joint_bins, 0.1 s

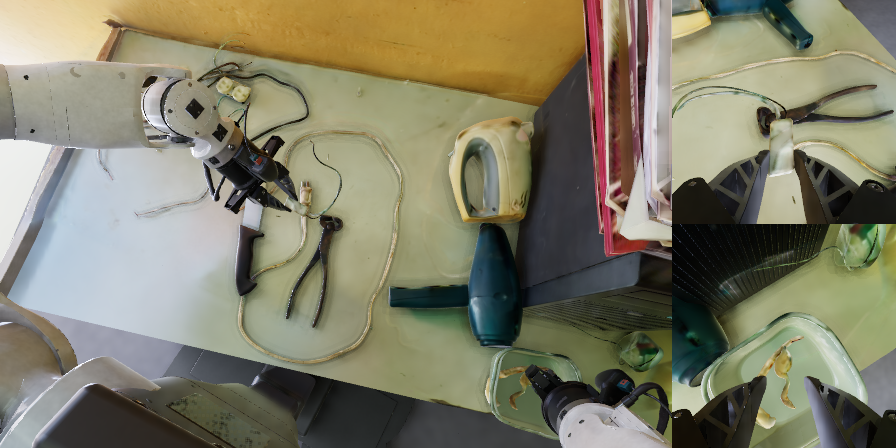R joints 68 -61 -129 -133 151 -7 0, 246 -408 113, 29 -10 -95, -34 -94 -1, 34. L joints 158 36 -128 -104 -55 1 -40, 356 114 103, -7 -61 -79, -99 11 0, 19. Camera 174 -69 842, 24 11 -97, 42 -91 0

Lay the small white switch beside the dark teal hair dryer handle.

128 128 129 128 127 128 128 109 128 128 128 128 128 128 128 0
